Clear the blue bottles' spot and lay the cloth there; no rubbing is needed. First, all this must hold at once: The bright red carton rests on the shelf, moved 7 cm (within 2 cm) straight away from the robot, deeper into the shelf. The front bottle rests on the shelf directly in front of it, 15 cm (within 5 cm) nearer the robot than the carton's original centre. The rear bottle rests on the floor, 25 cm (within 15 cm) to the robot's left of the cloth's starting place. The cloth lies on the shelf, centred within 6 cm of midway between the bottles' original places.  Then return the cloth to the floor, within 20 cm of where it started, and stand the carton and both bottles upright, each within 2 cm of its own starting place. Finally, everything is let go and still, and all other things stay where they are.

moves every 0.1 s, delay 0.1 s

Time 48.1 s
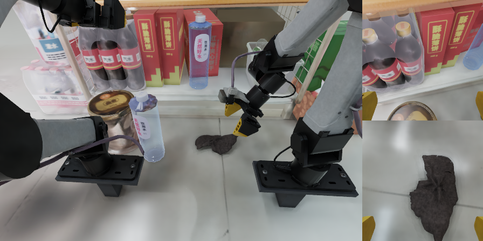C542 R536608356443582492495507600093 L449532377527549583595502468093

R512493512506501496500
R511493512506501497500
R511493511506501497500
R510493511506501498500
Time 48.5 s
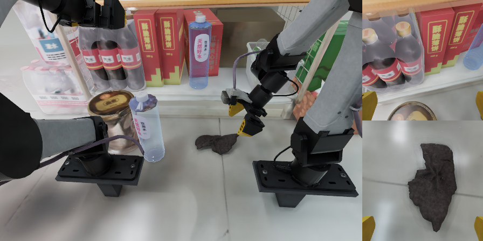C542 R539609357447585493495506600093 L449532377527549583595502468093

R508492511506501498500
R505492511505501499500
R503491510505501500500
R502491510505501501500
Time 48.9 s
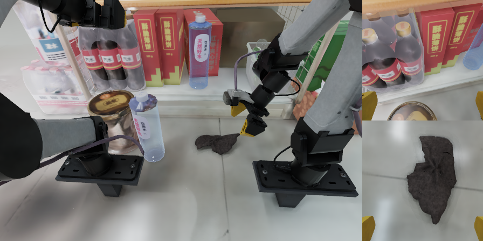C542 R541610357450586493495505600093 L449532377527549583595502468093

R501491510505501501500
R501491509505501501500
R500492508504501501500
R500495505
